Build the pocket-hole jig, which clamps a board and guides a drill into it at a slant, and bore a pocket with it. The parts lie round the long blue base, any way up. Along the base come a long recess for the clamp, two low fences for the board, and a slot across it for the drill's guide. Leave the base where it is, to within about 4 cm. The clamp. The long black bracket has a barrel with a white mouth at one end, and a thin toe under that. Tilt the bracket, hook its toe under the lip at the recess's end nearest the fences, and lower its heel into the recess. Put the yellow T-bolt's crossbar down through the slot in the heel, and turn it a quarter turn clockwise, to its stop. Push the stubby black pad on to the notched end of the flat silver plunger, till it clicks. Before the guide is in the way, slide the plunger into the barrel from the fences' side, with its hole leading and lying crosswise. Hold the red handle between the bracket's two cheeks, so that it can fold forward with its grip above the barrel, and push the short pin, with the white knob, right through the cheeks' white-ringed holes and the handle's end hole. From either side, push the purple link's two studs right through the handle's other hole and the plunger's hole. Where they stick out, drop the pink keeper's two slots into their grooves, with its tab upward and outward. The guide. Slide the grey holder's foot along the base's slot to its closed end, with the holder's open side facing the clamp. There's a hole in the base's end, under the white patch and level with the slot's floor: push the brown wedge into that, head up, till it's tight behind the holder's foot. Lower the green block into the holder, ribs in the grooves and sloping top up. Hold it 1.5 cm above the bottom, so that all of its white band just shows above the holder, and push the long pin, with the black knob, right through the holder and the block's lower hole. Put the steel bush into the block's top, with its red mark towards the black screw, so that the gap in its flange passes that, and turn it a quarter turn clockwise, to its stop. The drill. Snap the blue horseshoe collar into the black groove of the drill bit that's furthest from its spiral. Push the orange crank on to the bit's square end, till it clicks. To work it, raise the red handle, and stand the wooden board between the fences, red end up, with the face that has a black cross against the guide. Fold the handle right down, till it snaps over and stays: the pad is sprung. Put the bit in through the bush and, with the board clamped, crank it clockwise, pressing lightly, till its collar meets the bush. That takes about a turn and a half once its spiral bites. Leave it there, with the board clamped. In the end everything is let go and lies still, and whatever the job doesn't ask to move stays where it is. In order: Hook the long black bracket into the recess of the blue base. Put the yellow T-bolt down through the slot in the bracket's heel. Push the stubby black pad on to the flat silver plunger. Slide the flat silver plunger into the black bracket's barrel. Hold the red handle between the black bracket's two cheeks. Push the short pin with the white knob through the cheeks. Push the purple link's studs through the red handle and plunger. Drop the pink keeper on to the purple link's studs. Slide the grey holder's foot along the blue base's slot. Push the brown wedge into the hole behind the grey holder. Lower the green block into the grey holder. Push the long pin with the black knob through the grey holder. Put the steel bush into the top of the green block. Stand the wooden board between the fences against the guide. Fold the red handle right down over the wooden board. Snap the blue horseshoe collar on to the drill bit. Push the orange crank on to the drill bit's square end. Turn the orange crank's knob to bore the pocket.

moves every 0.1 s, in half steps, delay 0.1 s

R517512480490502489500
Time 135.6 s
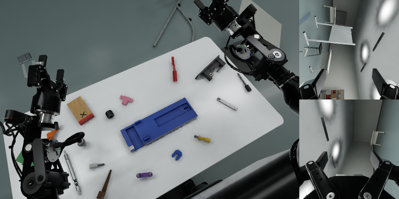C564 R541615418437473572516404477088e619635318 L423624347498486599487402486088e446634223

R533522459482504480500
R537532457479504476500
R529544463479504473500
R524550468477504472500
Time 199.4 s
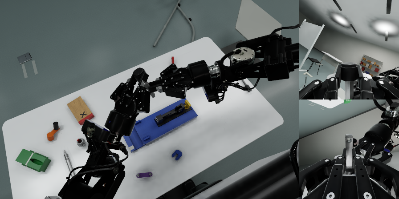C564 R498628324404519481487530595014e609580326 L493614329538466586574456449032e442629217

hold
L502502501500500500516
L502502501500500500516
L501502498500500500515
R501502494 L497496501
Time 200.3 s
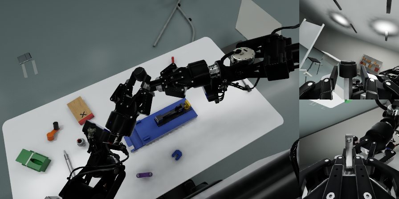C564 R498628325403518482488530595014e609580326 L493615328538466586574456449048e441627217

L500500500480512514500
L498496499475514518500
L497496498474514520500
L497494498477514519500
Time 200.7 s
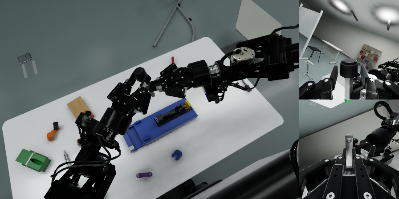C564 R498628325403518482488529595014e609580326 L493616329549486586574454450048e438619216

L498492499477514519500
L498494499477514519500
L496492500477514519500
L496494500475516518500
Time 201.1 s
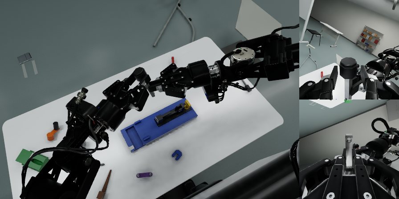C564 R498628325403518482487529595014e609580326 L494617328559508580574454450048e436609216

L497492501477516519500
L497494501478514517500
L497494501476514516500
L499496502475514518500
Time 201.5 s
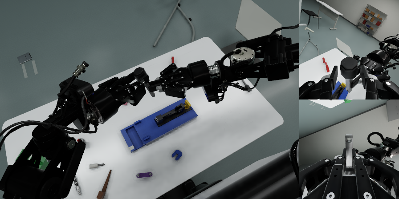C564 R498628325403519481487529595014e609580326 L493617327565531569574454451048e435602221

L501492503476514516500
L502492501488510509500
L501492503
hold
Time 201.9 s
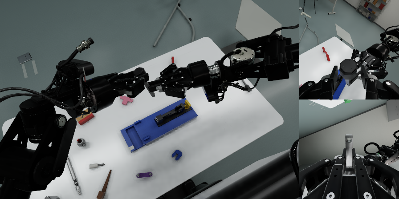C564 R498628325403519481487529595014e609580326 L493616327567542562574455450048e436598227

hold
hold
L502502501499500502460
L502502501499500502460
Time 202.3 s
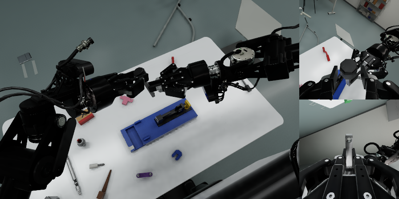C564 R498628325403519481487529595014e609580326 L493616327567542562574455450036e436598227

L500500500500500500464
L501500498500500500469
L501500498500500500469
L500500500500500500469
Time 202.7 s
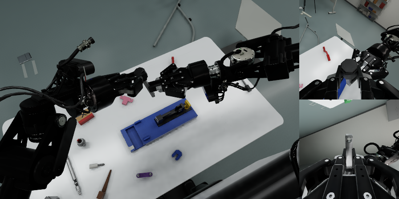C564 R498628325404519481487530595014e609580326 L493616327566542562575455450032e436598227

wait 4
R500500500500500500514
R500500500500500500513
R500500500500500500510
hold
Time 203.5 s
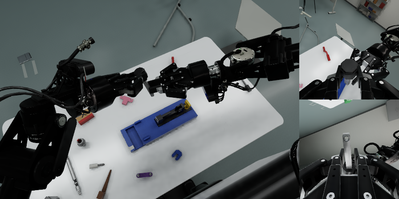C564 R498628325404519481487530595025e609580326 L493616327567542561574455450032e436598227

hold
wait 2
R517496503
R527494505
R529494510
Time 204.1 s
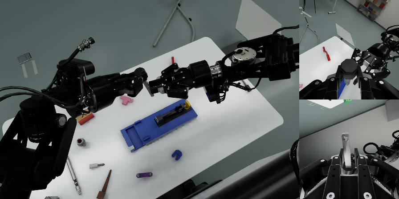C564 R500628325404518481487530595025e610579326 L493616327567542561574455450032e436598227

R518496506
R516496505e526508499
R517496503e529510498
R515494509
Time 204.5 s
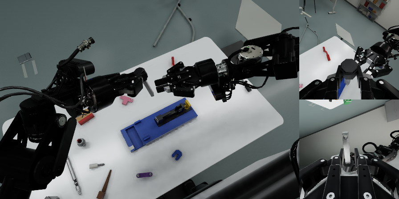C564 R504627325404519481487529595025e615580325 L493616327567542561574455450032e436598227

R515496506
R516496505
R516498505
R511498504
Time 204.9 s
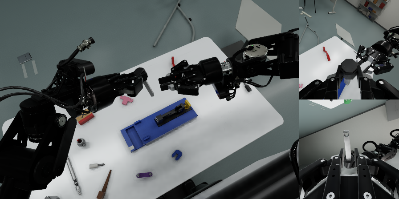C564 R507626326404518481487530595025e618580325 L493616327567542561574455450032e436598227

R506498501e514508499
Re512510500
hold
hold
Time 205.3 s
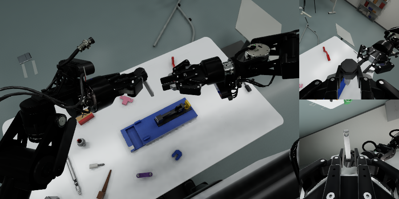C564 R507626326404519481487530595025e620581324 L493616327567542561574455450032e436598227

hold
hold
R525490489499506490475 L498502496493492491490
R551482477498510480475 L493504491489482484490
R547478476500508484486 L492506490491484488490
